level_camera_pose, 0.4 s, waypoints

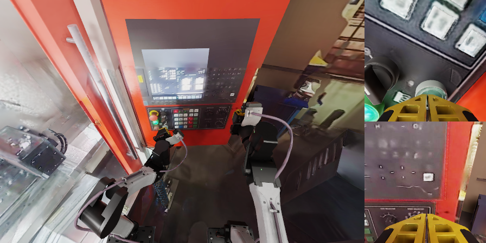R 215 434 426, -5 2 100, 100 0 5, 0. L -98 634 502, -4 2 100, 48 88 0, 0. Camera 1936, -1 75 66, 100 1 0
R554608356495502600600500505000 L475658376496502600548588500000

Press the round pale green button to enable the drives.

L475656360496503600555584500000
